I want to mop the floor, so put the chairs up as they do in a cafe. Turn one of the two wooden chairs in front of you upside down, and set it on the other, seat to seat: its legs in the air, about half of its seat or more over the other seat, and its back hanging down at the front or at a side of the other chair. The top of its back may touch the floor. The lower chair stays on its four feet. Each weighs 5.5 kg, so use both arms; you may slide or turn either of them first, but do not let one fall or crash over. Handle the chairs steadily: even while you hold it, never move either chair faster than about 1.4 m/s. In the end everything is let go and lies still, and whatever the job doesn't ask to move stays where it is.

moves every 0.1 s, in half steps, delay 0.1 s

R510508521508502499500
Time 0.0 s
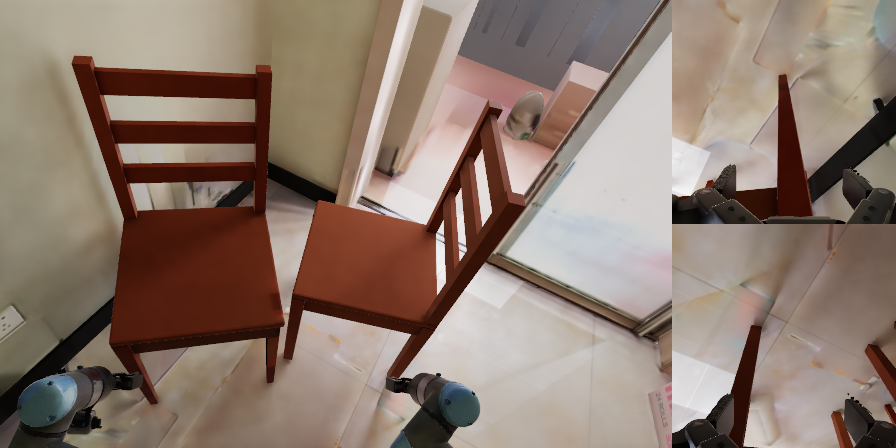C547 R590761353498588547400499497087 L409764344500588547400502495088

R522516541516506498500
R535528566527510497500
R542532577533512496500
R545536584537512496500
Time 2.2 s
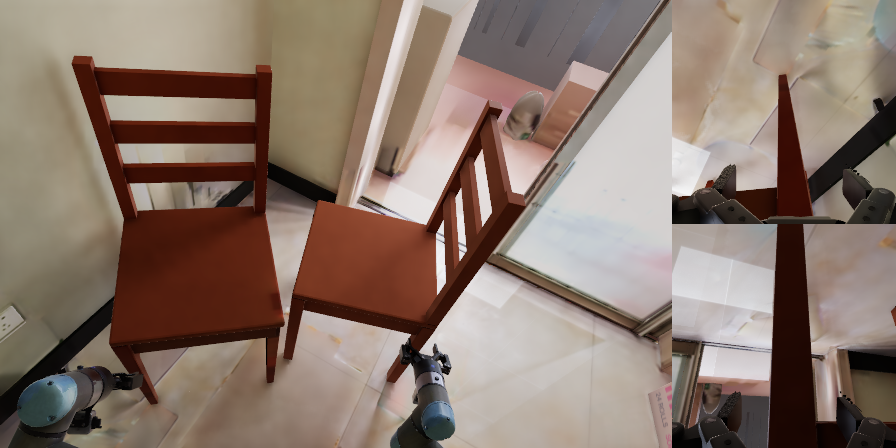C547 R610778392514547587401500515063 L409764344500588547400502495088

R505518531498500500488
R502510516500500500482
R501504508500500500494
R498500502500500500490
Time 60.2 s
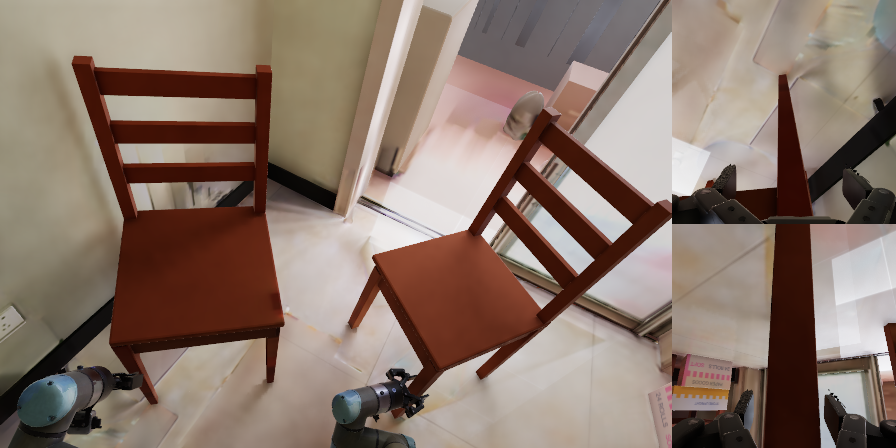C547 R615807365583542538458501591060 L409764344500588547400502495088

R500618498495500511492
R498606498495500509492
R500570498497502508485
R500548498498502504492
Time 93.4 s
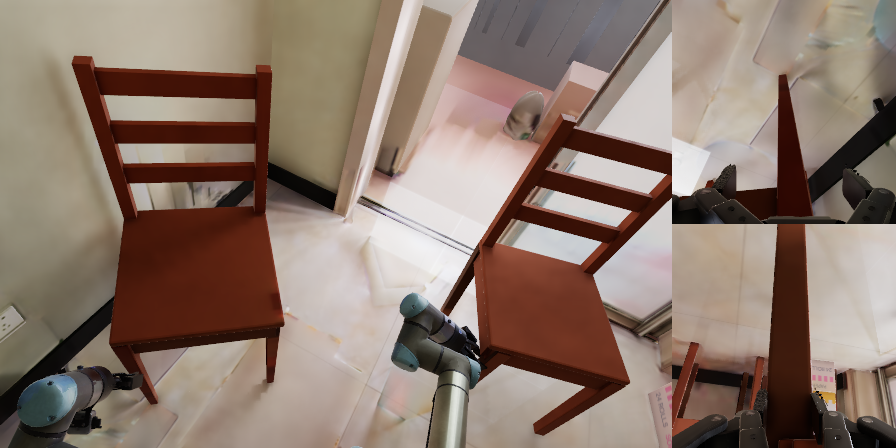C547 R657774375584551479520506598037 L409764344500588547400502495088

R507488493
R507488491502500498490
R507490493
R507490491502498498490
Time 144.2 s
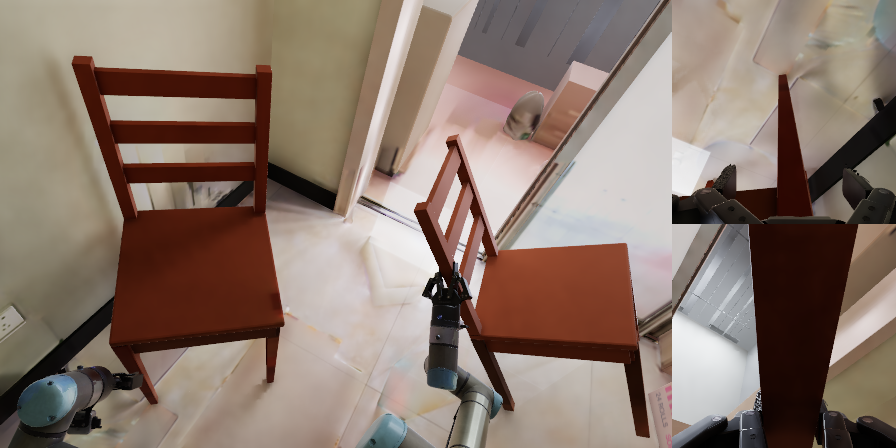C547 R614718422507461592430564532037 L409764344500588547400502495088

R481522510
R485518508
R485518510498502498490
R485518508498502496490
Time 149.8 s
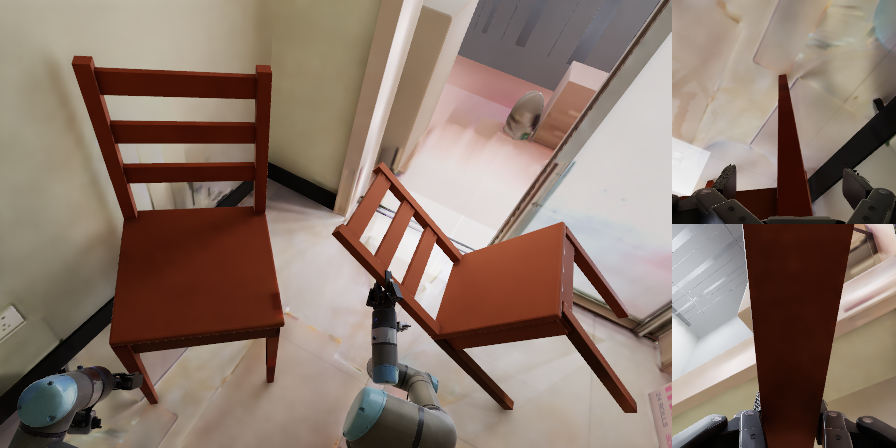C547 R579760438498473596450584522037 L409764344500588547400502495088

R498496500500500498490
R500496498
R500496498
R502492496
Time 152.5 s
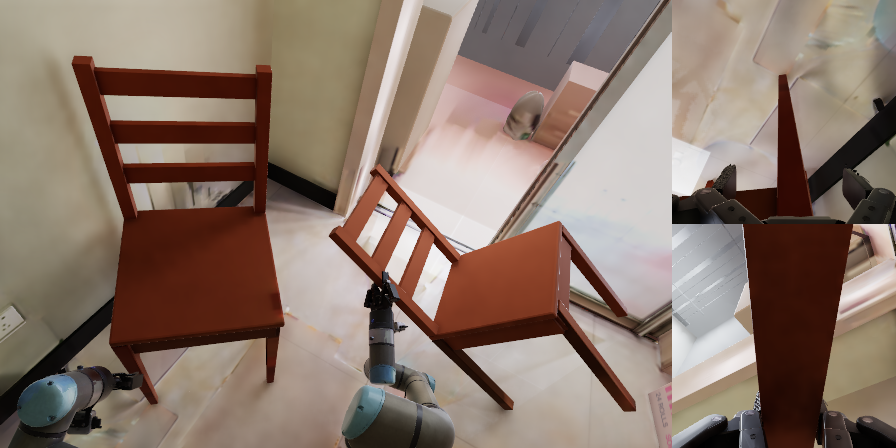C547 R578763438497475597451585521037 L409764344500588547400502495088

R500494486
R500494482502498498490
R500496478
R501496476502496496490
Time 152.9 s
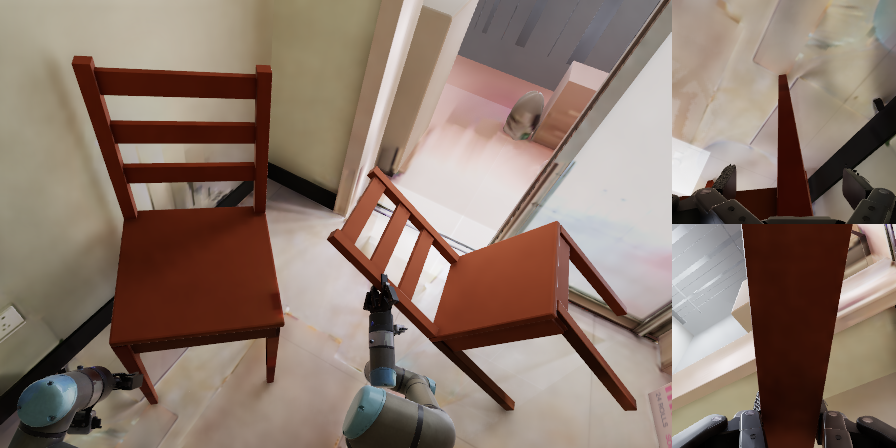C547 R577765436495475597451585520037 L409764344500588547400502495088

R499496474
R499496474502496496490
R499496474
R499496474504496498490
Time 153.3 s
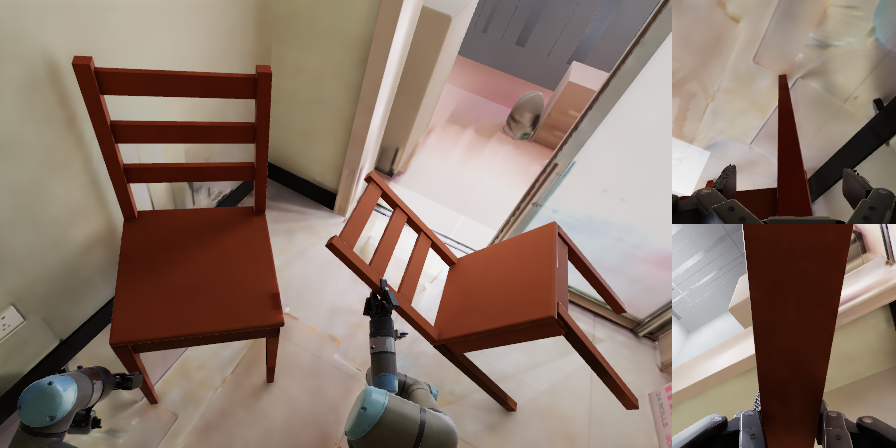C547 R577766433493476597452586518037 L409764344500588547400502495088

R499496472502496498490
R499496472
R499496472502496496490
R499496474
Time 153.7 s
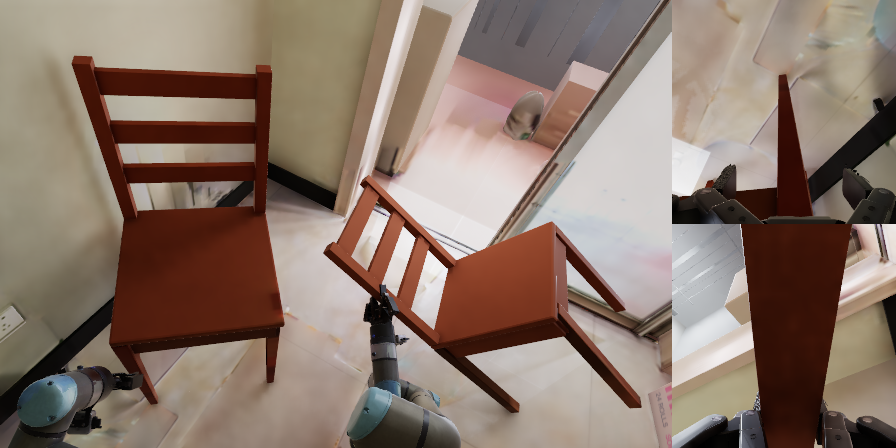C547 R576768428491476597452586517037 L409764344500588547400502495088

R499494472504496496490
R499496474
R499494472502496498490
R499496474502496498490
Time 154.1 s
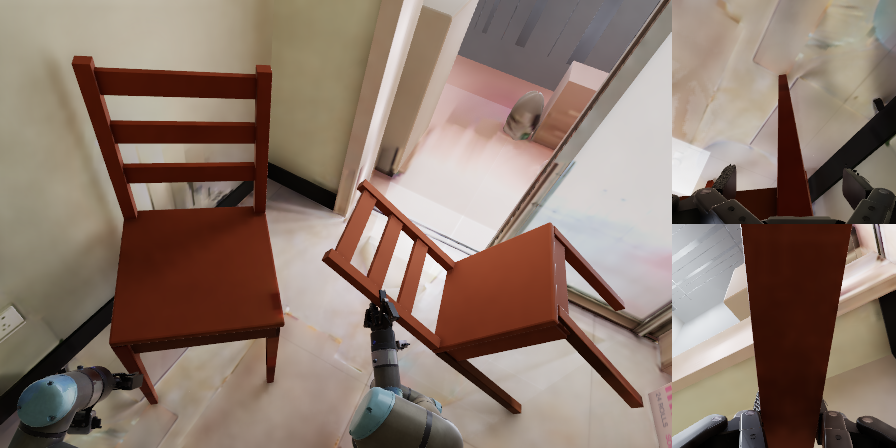C547 R576770424488476596453587516037 L409764344500588547400502495088

R499494472502496496490
R499496474502496496490
R499496472502496496490
R499496472504496498490
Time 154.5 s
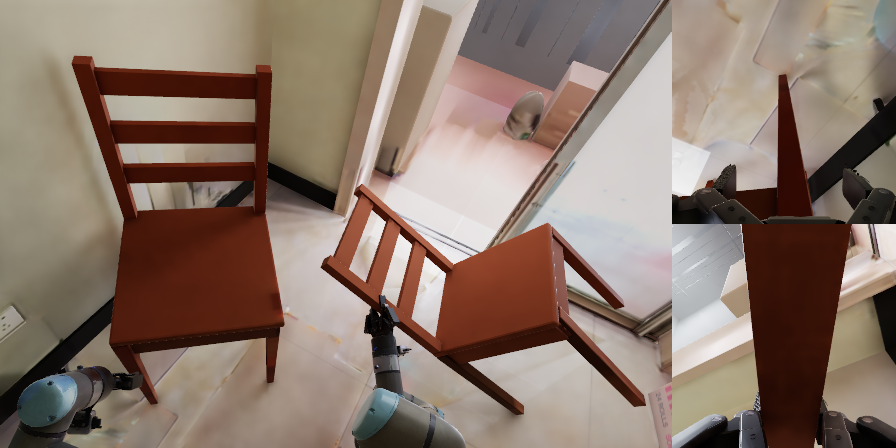C547 R576771420485477596453587514037 L409764344500588547400502495088

R499496472504496498490
R499494472502496498490
R499496474502494496490
R501494472502496496490
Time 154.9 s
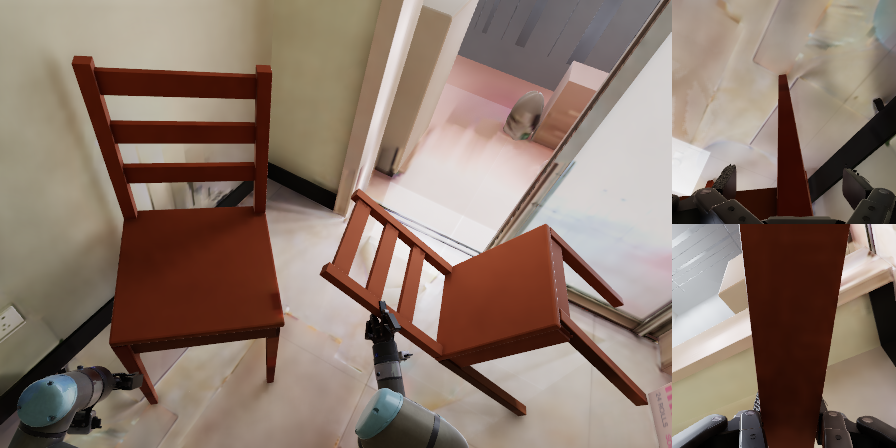C547 R576772416483477596453587513037 L409764344500588547400502495088

R499496472504496496490
R499500472502496498490
R501496474
R501498474502496498490
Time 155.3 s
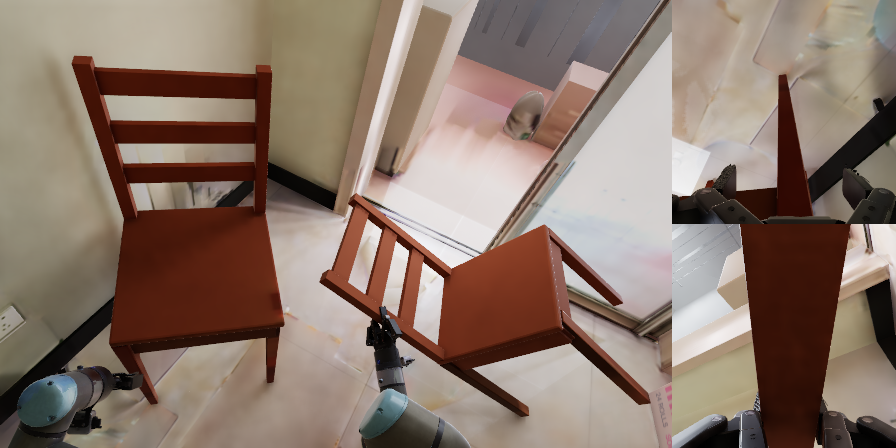C547 R577774411480477595454588512037 L409764344500588547400502495088

R501496472502496496490
R501496472502494496490
R501496472
R501496474
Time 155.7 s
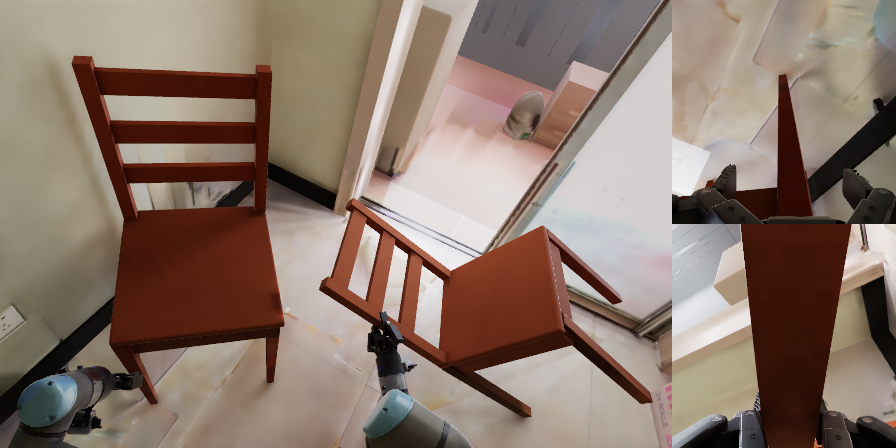C547 R577775407477477595454588510037 L409764344500588547400502495088

R500494482
R500494482502496498490
R500494482
R500494480
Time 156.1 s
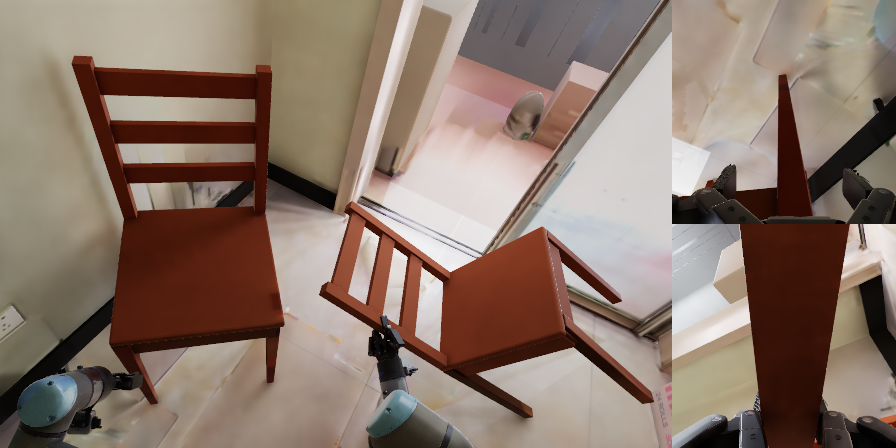C547 R578776404476477594454588509037 L409764344500588547400502495088

R502494484502498498490
R502494482
R500494482502496496490
R500494486
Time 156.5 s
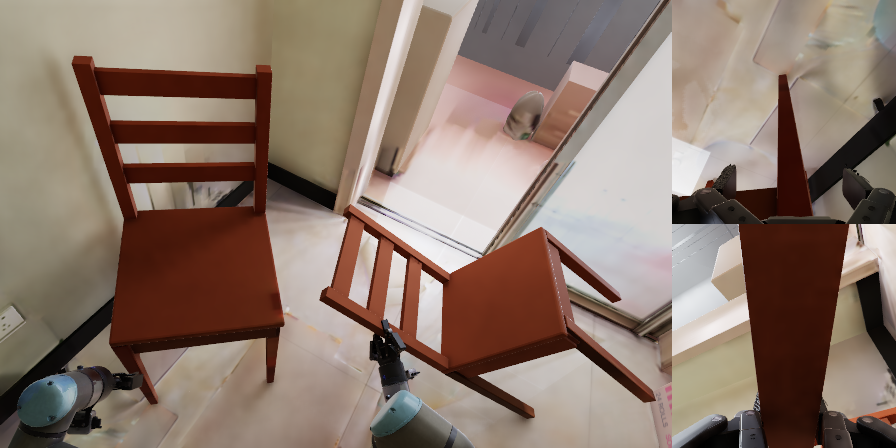C547 R578776401475478594454588509037 L409764344500588547400502495088

R499492488
R499494488
R502494486
R499494488502498498490
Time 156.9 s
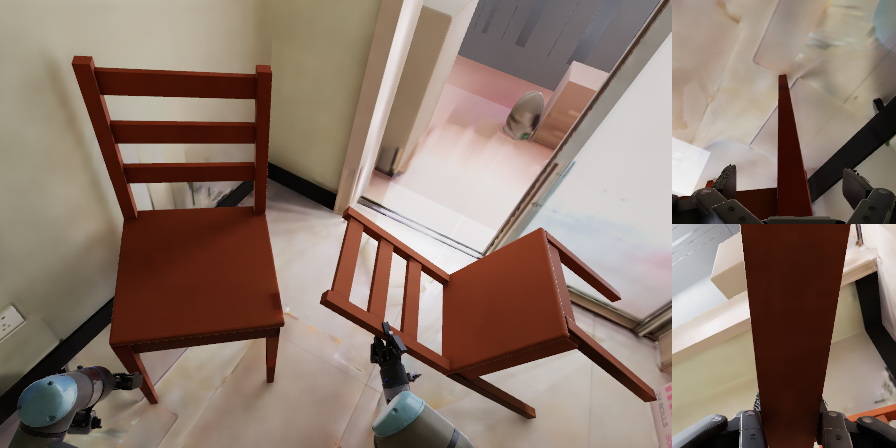C547 R578776400474478594455589509037 L409764344500588547400502495088

R499492490
R499492492
R499492492
R499494492
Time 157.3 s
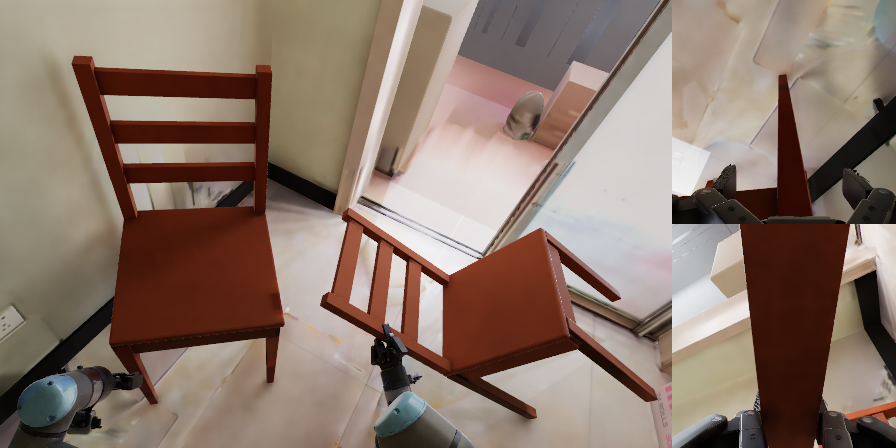C547 R579776399473478594454589508037 L409764344500588547400502495088

R499494492
R499494492502498498490
R499494492
R499494492
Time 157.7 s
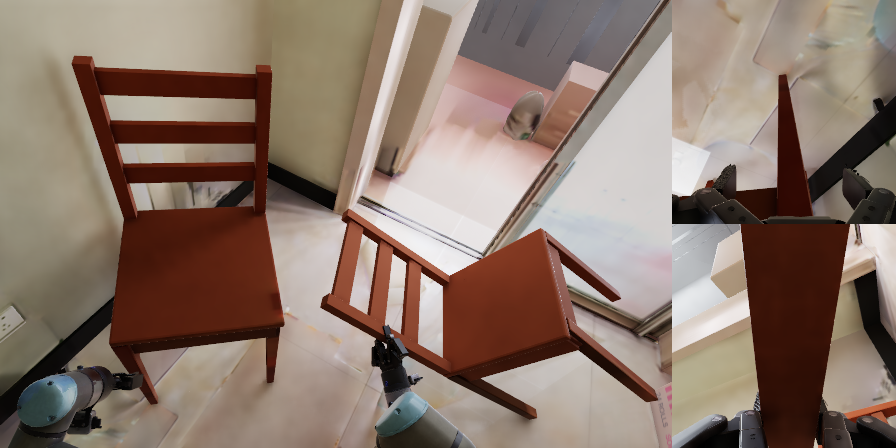C547 R579777397472478594454589508037 L409764344500588547400502495088

R501492492
R499492492
R499492494
R499494494502498498490
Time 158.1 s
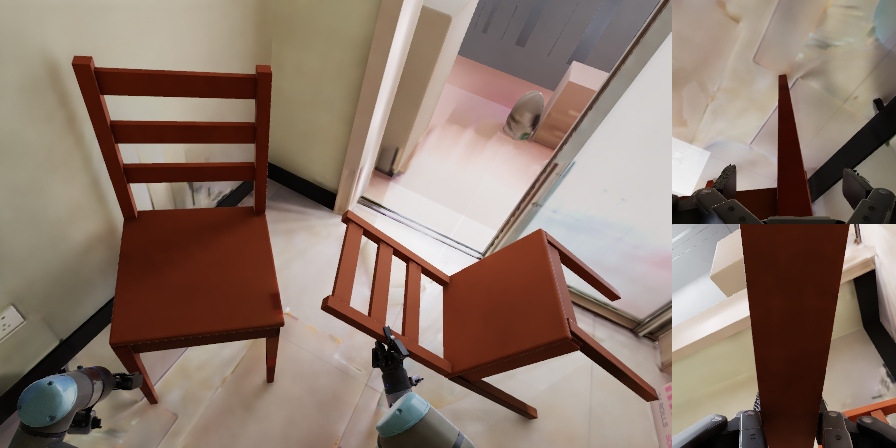C547 R579776397473478594454589508037 L409764344500588547400502495088

R499494492
R499494492
R499494494
R501490494
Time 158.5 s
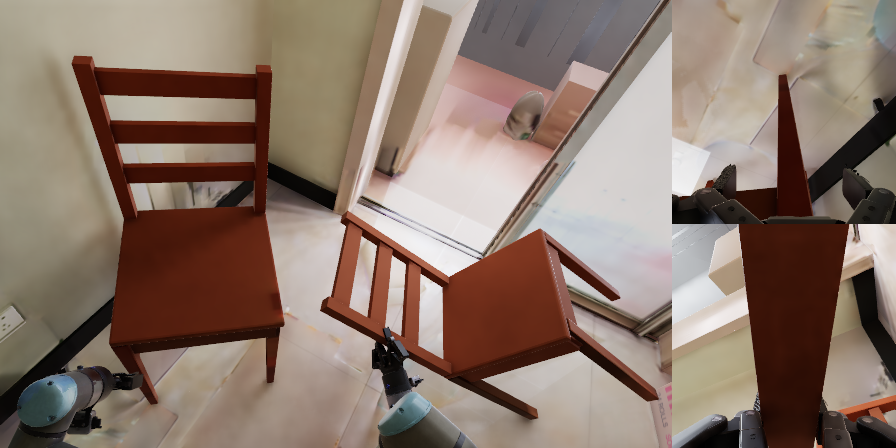C547 R579777396472478593454589507037 L409764344500588547400502495088

R498492496
R503482492
R498494498
R498494498
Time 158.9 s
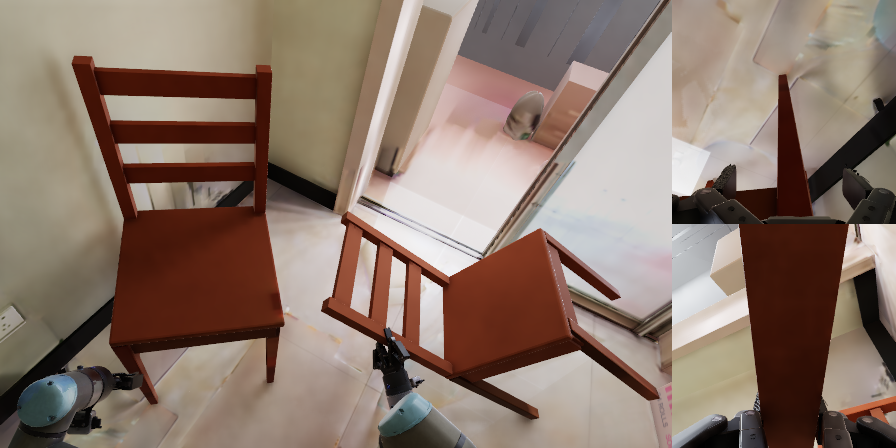C547 R580776396472478593454589508037 L409764344500588547400502495088

R498492498
R498492498
R498494498
R498494498
R498494498
R498494498
R498494498
R498494498
R498494498
R498494498 L508504497495510508500
R498494498 L517506494492518517500
R498494498 L529510489486532531500
R498494498 L536510486484538536500
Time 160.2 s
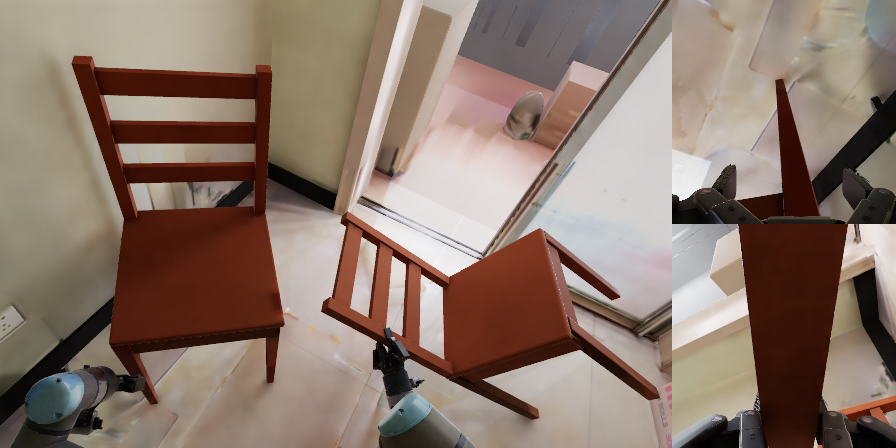C547 R580776396472478593454589508037 L411765343496590543400493505088

R498494498 L542512485481546542500
R498494498 L544512487479550544500
R498494498 L545512491480552548500
R498494498 L545510491480552548500
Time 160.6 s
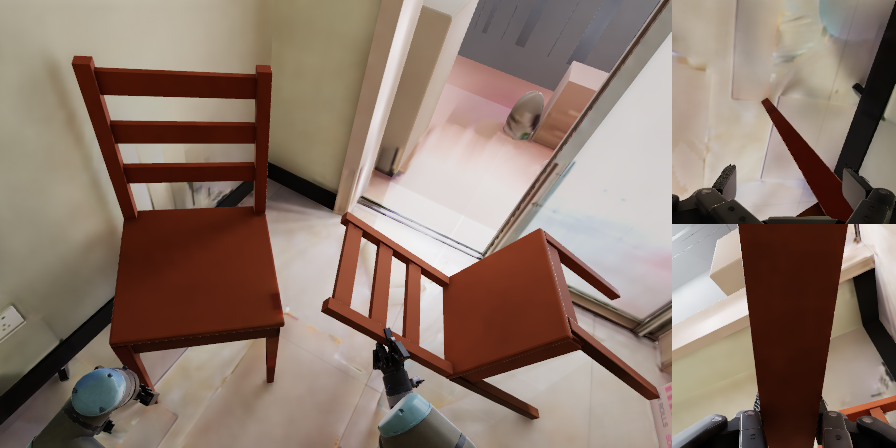C547 R580776396472478593454589508037 L419767341482592535412469536088

R498494498 L545510495482552548500
R498494498 L545508497482550548500
R498494498 L546506503484550551500
R498494498 L548504505484550551500
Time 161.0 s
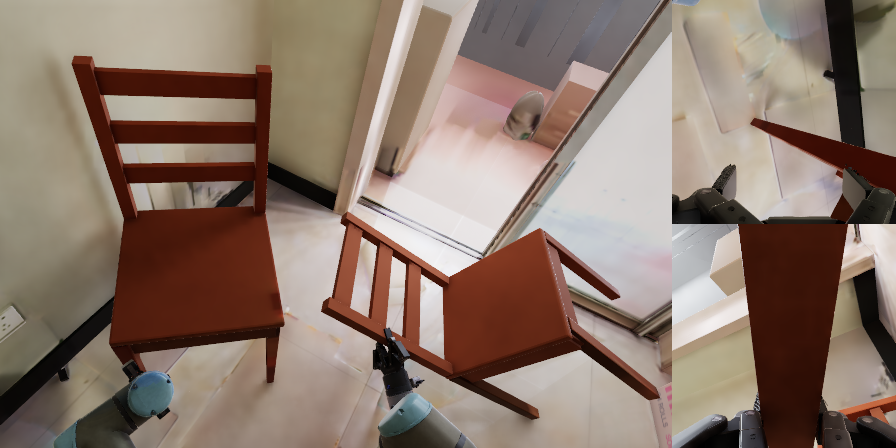C547 R580776396472478593454589508037 L427769340465588533441452564088

R498494498 L547502509484550551500
R498492498 L547502509486550551500
R498492498 L549498514488550551500
R498494498 L550498518488550553500
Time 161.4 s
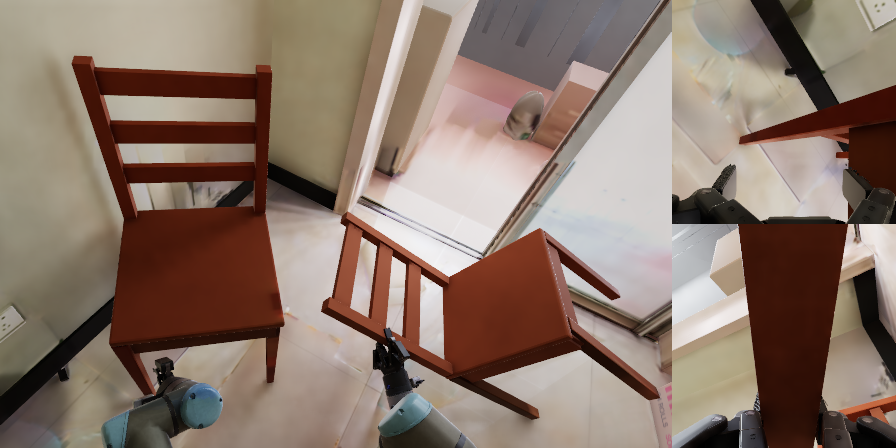C547 R580776396472478593454589508037 L435769341450577539481446582088

R498494498 L552496522490548553500
R498494498 L554492522490548553500
R498494498 L558488525492548553500
R498494498 L557488527490546557500
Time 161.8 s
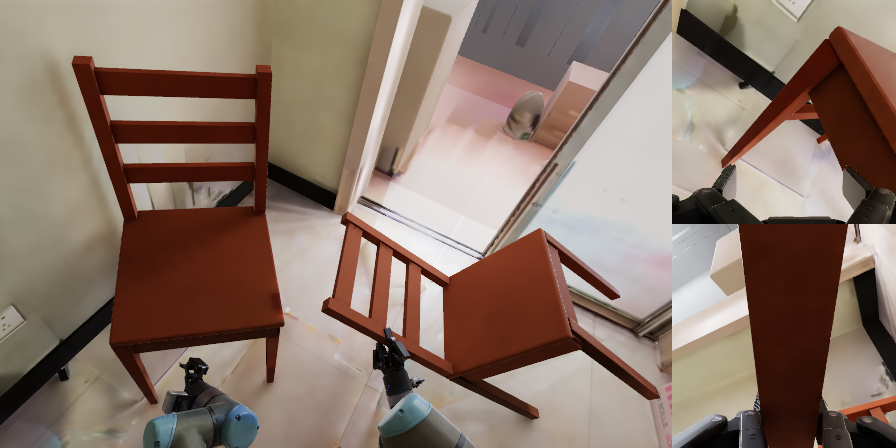C547 R580776395472478593454589508037 L444768345440561552524452585088

R498494498 L561484531492546557500
R498494498 L563482531492544557500
R498494498 L567478534492544555500
R498494498 L569478534492544557500
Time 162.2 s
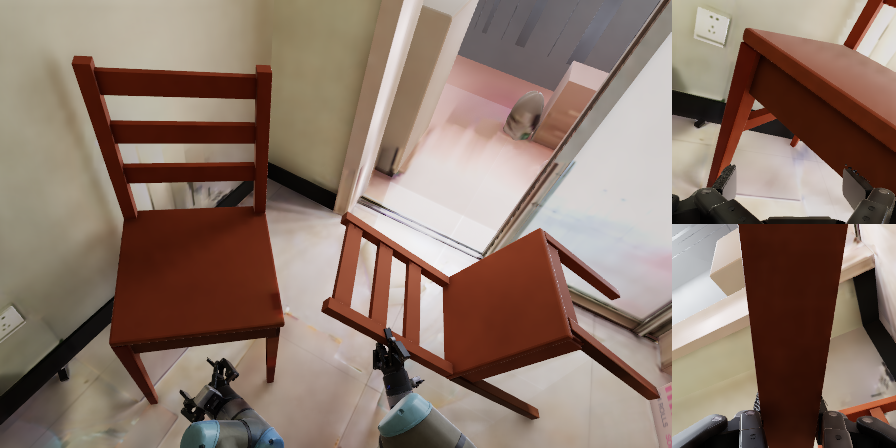C547 R580776395472478593454589508037 L455765351438542566560472575088

R500494498 L570476536491542559500
R500494498 L575474535491542559500
R500494498 L576474537493540560500
R498494500 L579474535493542560500
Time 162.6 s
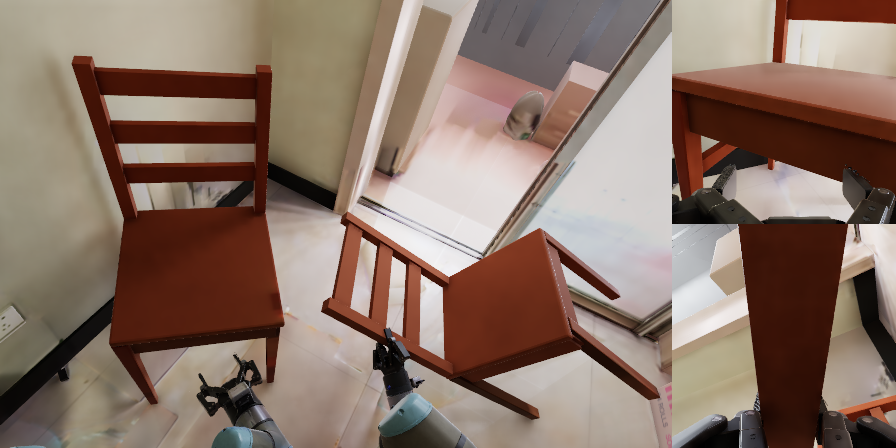C547 R580776395472478593454589507037 L468761357445524580583503556088

R498494500 L580474537493540562500
R500494500 L583474535493538562500
R500494498 L584476538493536562500
R500494498 L587478536495538562500
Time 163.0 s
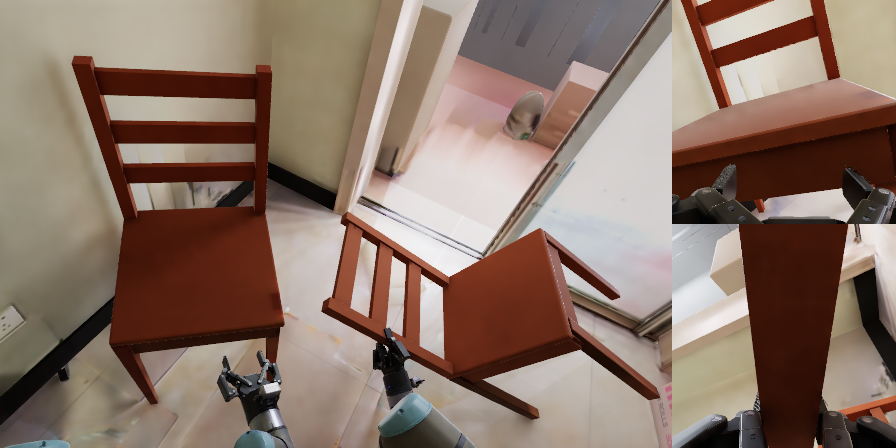C547 R580776395472477593455589508037 L483756364460509591586538534088

R498494498 L587478536495538562500
R498494500 L587480536495536564500
R498494500 L586482538495534564500
R500494500 L586486538495534564500
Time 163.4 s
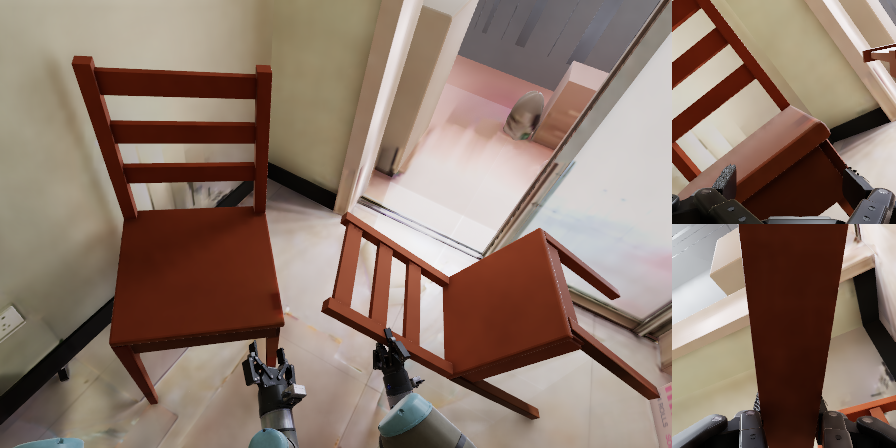C547 R580776396472477593455589508037 L498753370480500598570570514088

R500494498 L584490538497536562500
R498494498 L582494537497536564500
R498494498 L580498539499536564500
R498494498 L580502539499534564500
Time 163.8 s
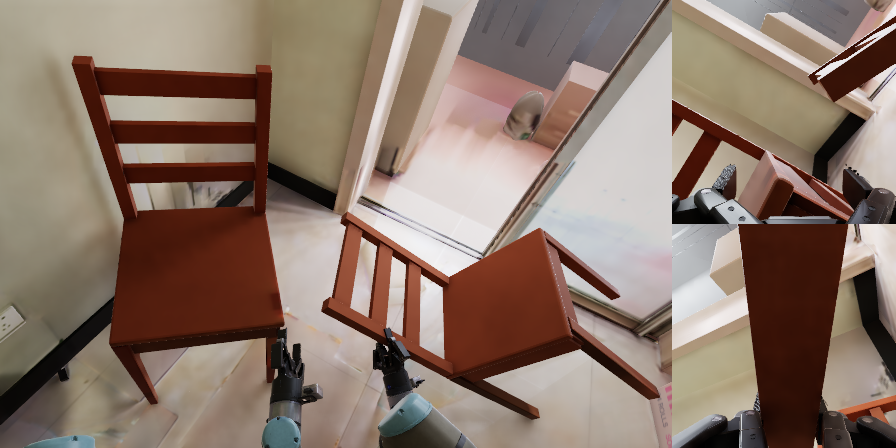C547 R580776395471478593455589507037 L513751377503499600538593500088

R500494498 L576506539501534563500
R500494498 L574508539501534563500
R498494498 L570512536501536563500
R498494500 L568514536501536563500
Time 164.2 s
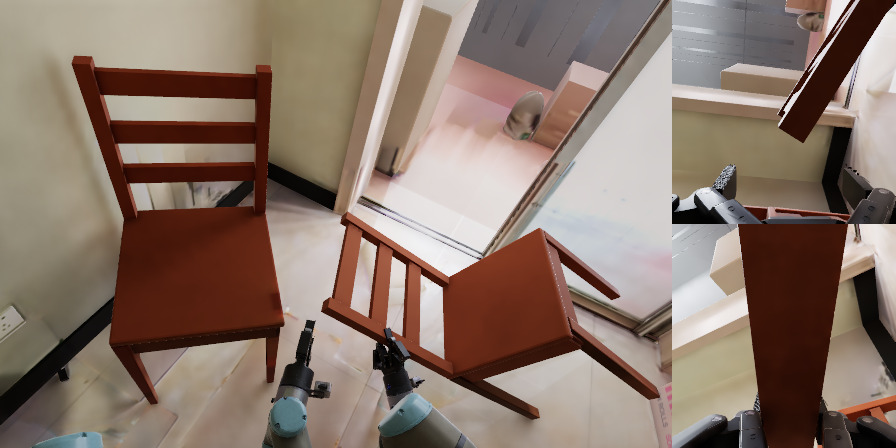C547 R580776395471478593455589507037 L527753384524504597499600496088

R498494500 L561516531503536559500
R498494500 L557516529504534555500
R498494498 L544516519505528545500
R500494498 L536514516504522537500
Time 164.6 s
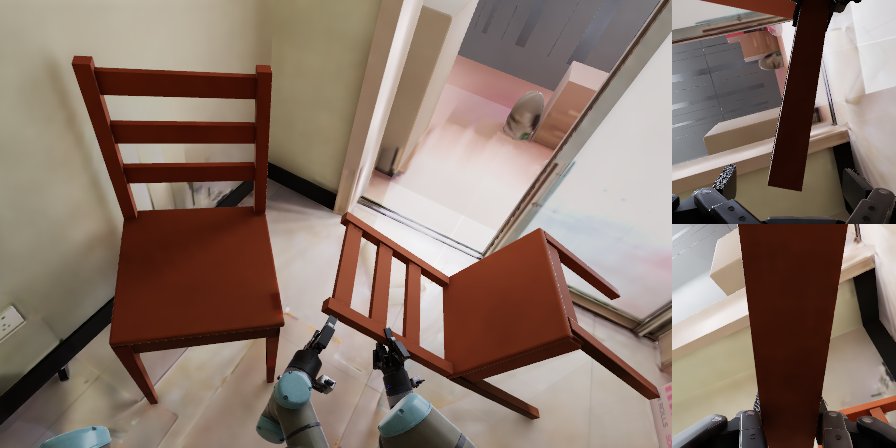C547 R580776396472477593455589508037 L537755389542513590465593502088

R498494498 L517508508504512521500
R498494498 L508502505501506508500
R498494498
R500494498
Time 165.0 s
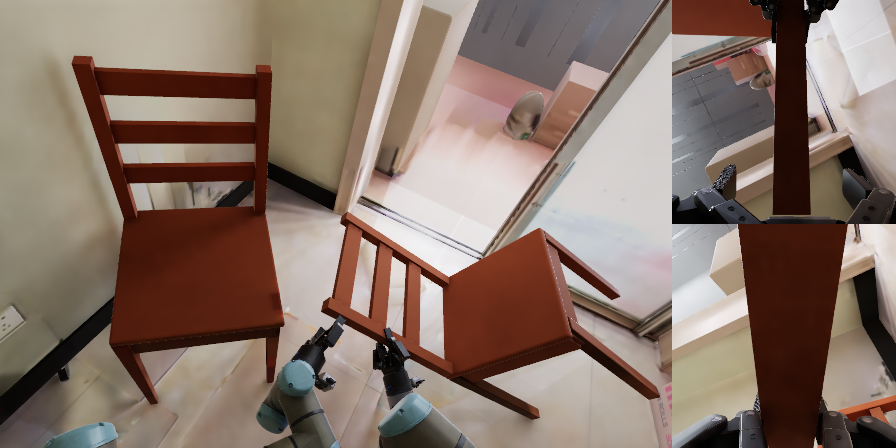C547 R580776395471478593455589507037 L540756390545516588457590506088

R500494498
R498494498
R498494500
R498494500
R500494500 L508504517500500500491
R498494498 L516508536500500500491
R498494498 L524512551500498502477
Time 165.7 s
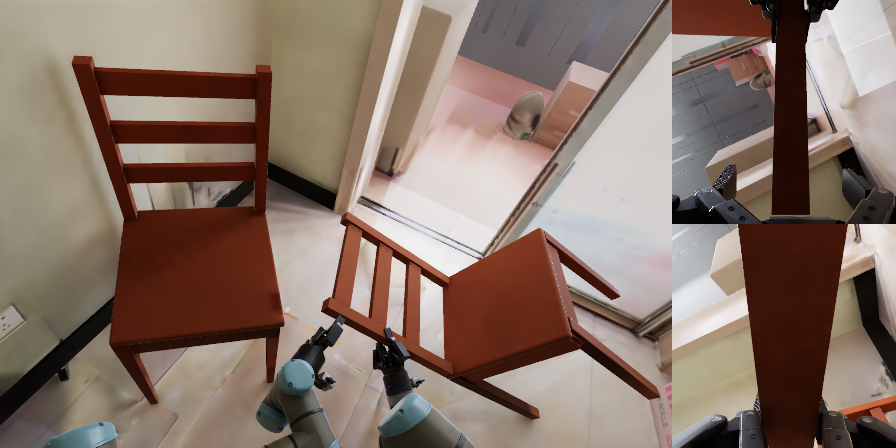C547 R580776395472477593455589508037 L541757392545516588457590506079

R498494498 L526514553500498502486
R498494498 L523512545500498502475
R498494498 L518510538500500500488
R500494498 L511506523500500500483
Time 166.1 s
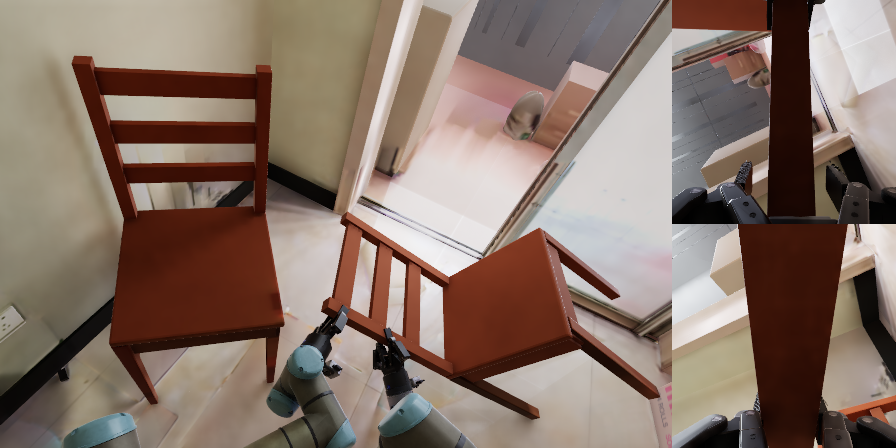C547 R580776395472477593455589508037 L544759401544517588456590505053

R500494498 L506504515500500500493
R500494498 L504502504500500500490
R500494500
R500494500 L502500500500500500494
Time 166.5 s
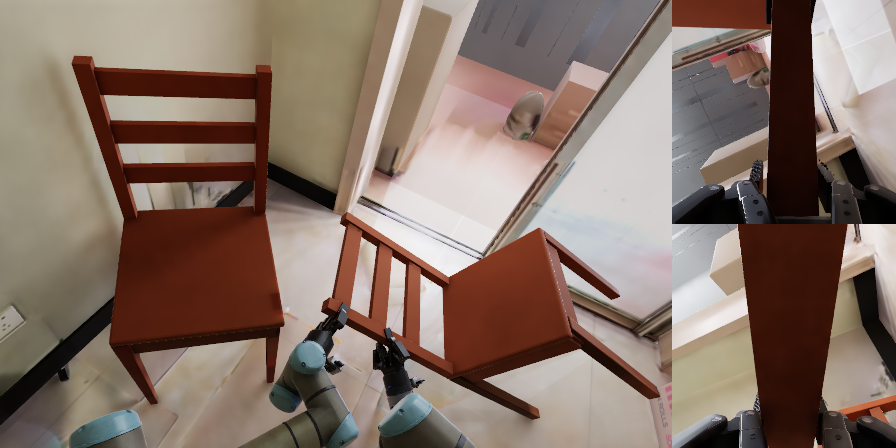C547 R580776395471478593455589507037 L545759402545516588456590505043

R500494500
R500494498 L502500500500500500495
R498494498
R498494498 L500500500500500500495
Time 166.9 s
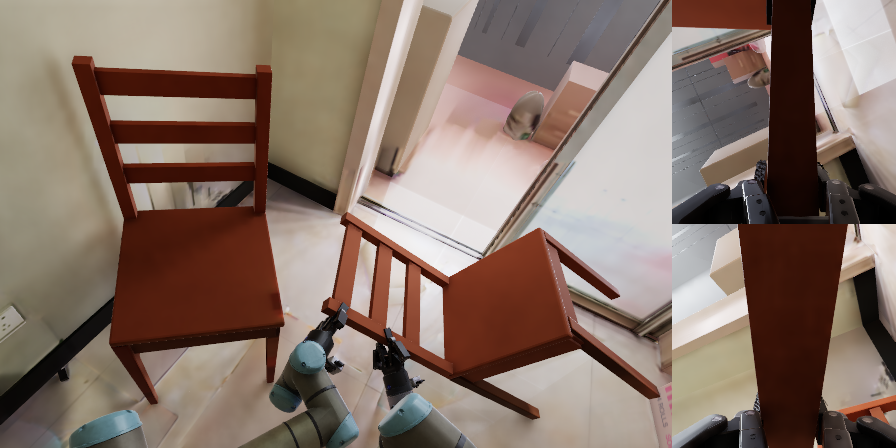C547 R580776395471478593455589507037 L545759402544516588456590505038

R498494500
R498494500 L500500498500500500495
R498494500
R498494498 L500500498500500500493
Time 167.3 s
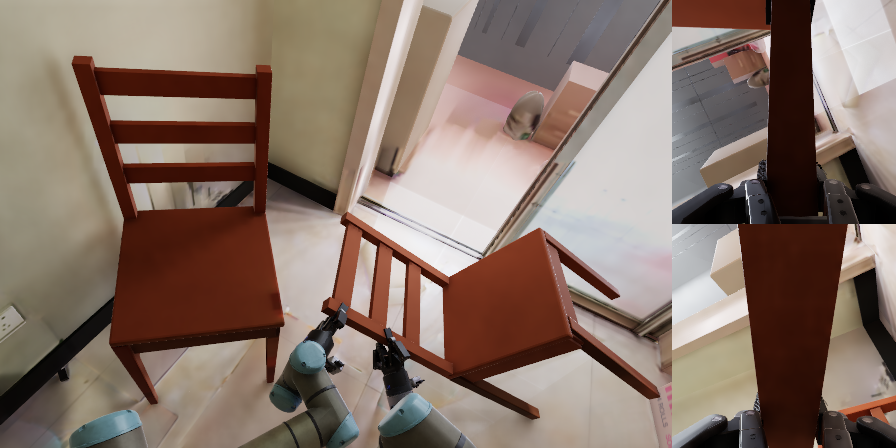C547 R580776395472477593455589508037 L545759402544516588456590505037

R500494498 L500500498500500500493
R500494498 L500500498500500500493
R500494498
R500494500
R500494500
R500494500
R500494498
R500494498
R500494498
R498496500
R498496500
R498496500
R500500500
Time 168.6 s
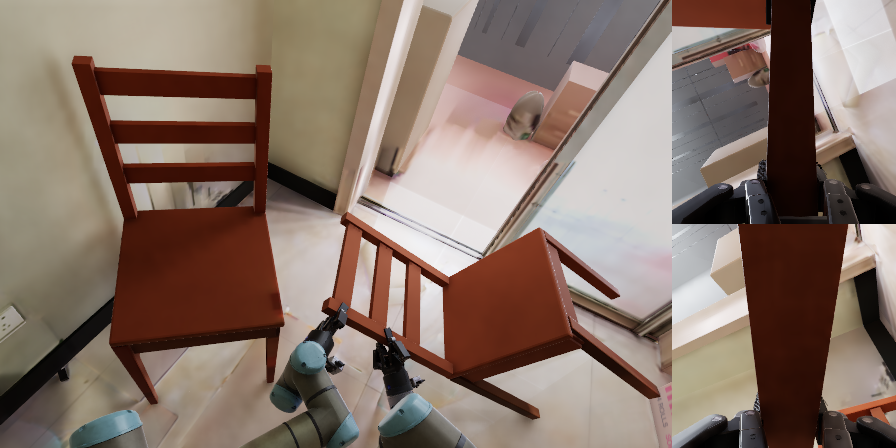C547 R580776395471477593455589508037 L545759402544517588456590505037

R500500500
R500500498
R498500498
R498500502
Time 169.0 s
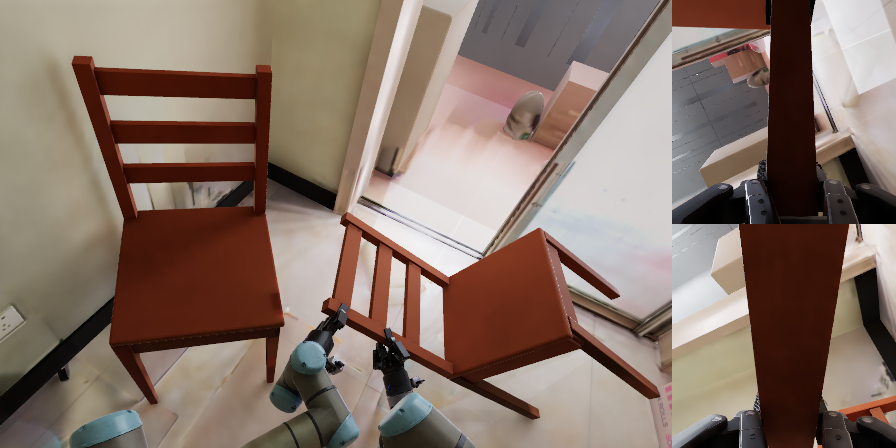C547 R580776395471477593455589508037 L545759402544517588456590505037

hold
R502490502
R504490500
R504492496
R509486495
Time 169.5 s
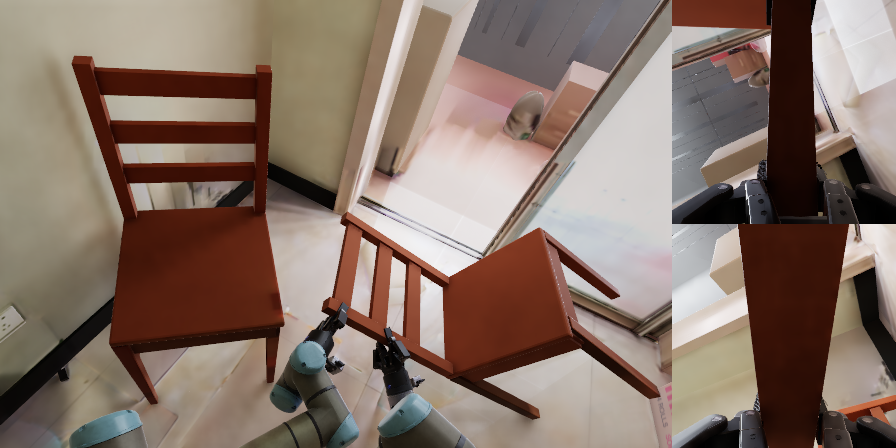C547 R580776395471478593455589507037 L545759402544516588457590505037

R506486497
R504486500
R500492504 L496506502
R498492502 L496506502
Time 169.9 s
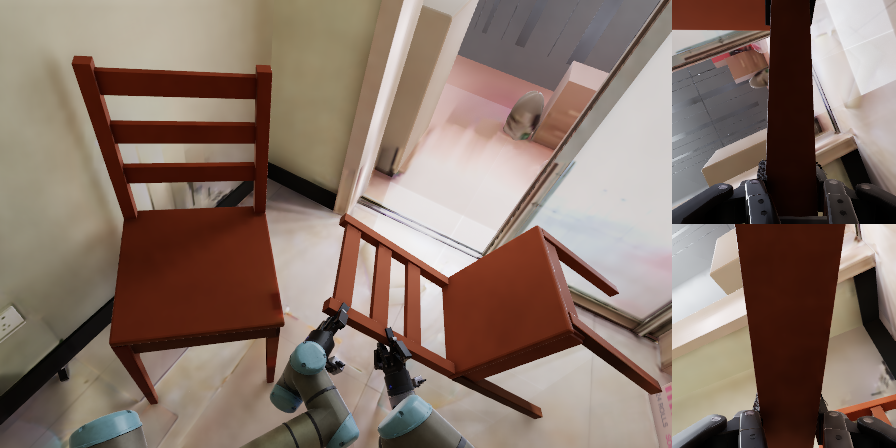C547 R580775395471478593455589507037 L546758402545516588457590506037

R500492500 L496506500
R502494498 L498506500
R502494498 L498506500
R500496498500500500514 L498506500
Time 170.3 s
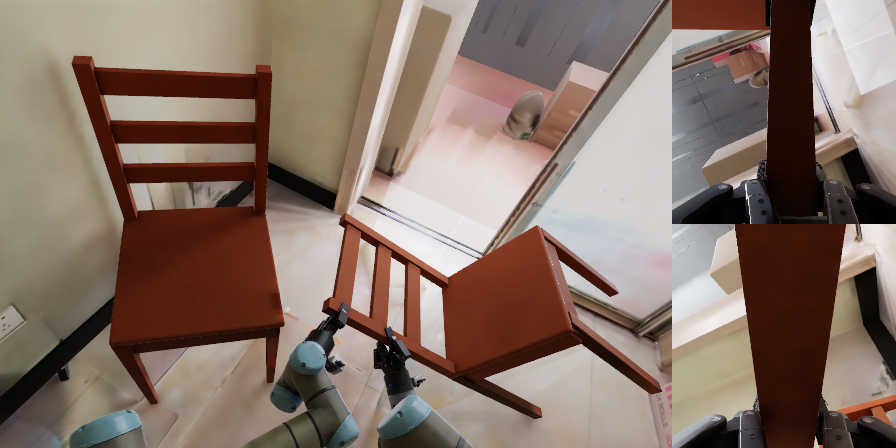C547 R580775395471478593455589507037 L546758402545516588457590506037

R500498498500500500506 L496506500
R498500496500502500516 L496506500
R498502496502502500510
R498504496502500500519
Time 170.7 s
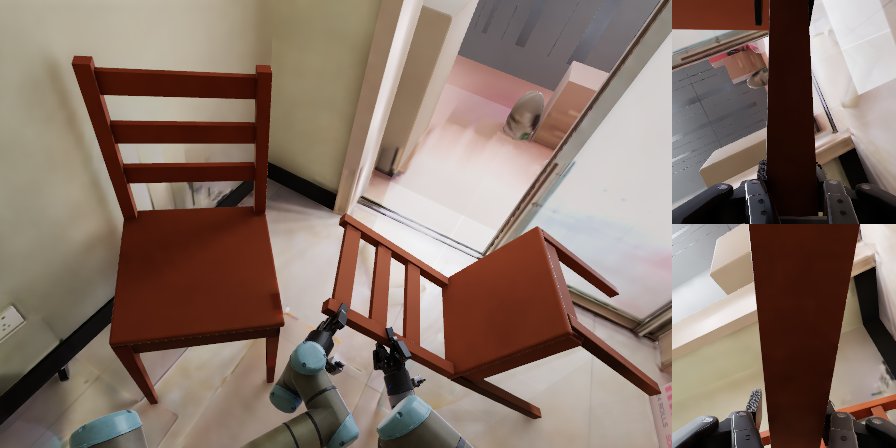C547 R580775395472477593455589508053 L545760402544517588456590505037

R496506500500498500512
R496508500498498500523 L502496500
R498508500498500500512 L502494500
R498508498500500500522 L502494500
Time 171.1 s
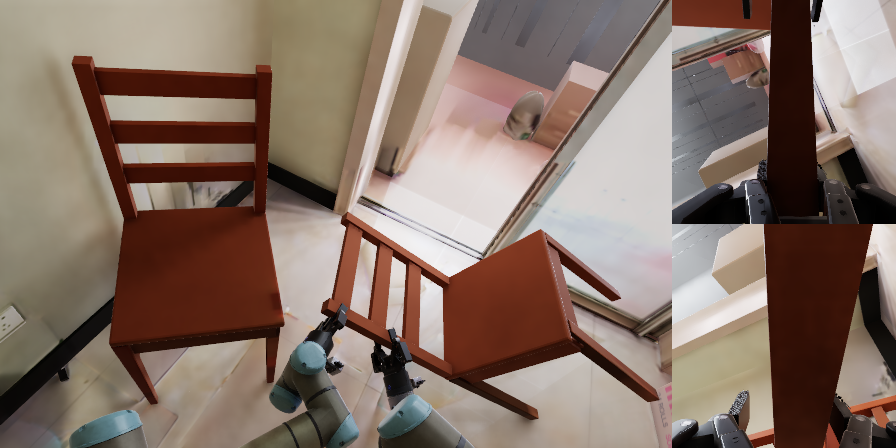C547 R580775395471477593455589508077 L545760402544517588456590505037

R499508494500500500510 L502494500
R499508494500500500509 L502494500
R501508494 L502494500
R501504494 L502494500
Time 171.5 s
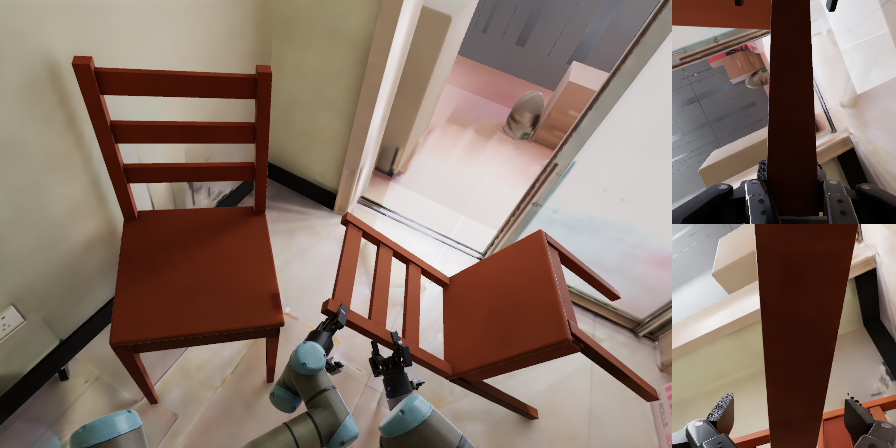C547 R579776394472477593455589509087 L545760402544517588456590505037

R503506492 L502494500
R501504492 L502494500
R501504492 L502494500
R501504492 L502494500
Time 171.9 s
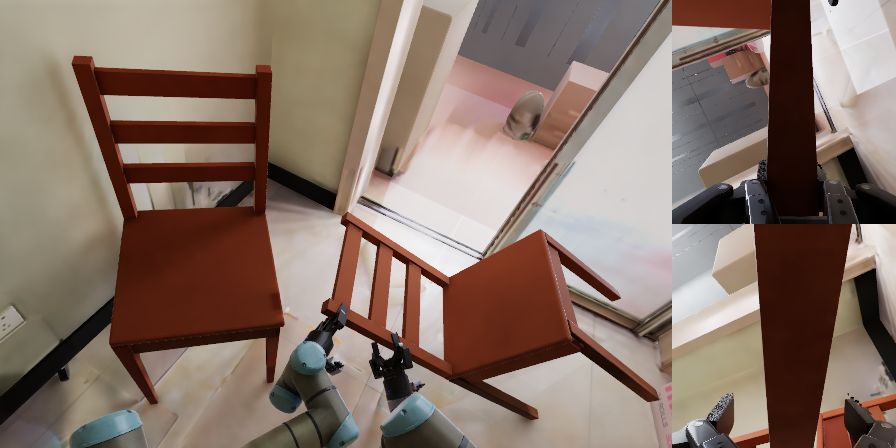C547 R580777393472477593455589508087 L545760402544517588456590505037

R503504490 L502494500
R503502490 L502494500
R501502490 L502494500
R499502494 L502494500
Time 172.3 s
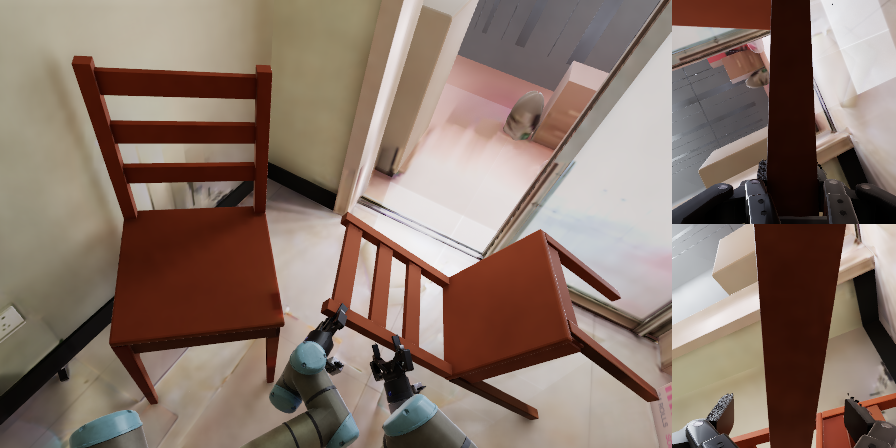C547 R581777391472477593455589508087 L545760402544517588456590505037

R500502496 L502494500
R500502496 L502494500
R500502496 L502494500
R500500500 L502494500
